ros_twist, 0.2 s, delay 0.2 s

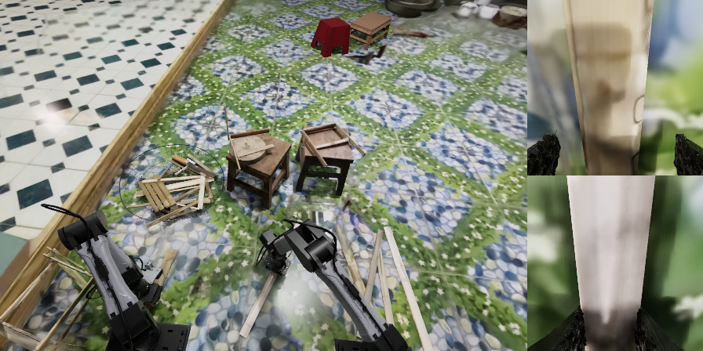R 325 -45 -281, 0 0 -100, -40 -92 0, 31. L 166 456 -260, 0 0 -100, -13 -99 0, 72. Camera -87 15 843, 65 2 -76, 8 -100 3

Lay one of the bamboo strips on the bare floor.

right_twist: {linear: {x: -0.004, y: -0.002, z: -0.007}, angular: {x: -0.03, y: 0.00, z: 0.00}}
right_gripper: {position: 0.018}
left_twist: {linear: {x: -0.001, y: -0.002, z: -0.027}, angular: {x: 0.00, y: 0.00, z: 0.00}}
left_gripper: {position: 0.071}
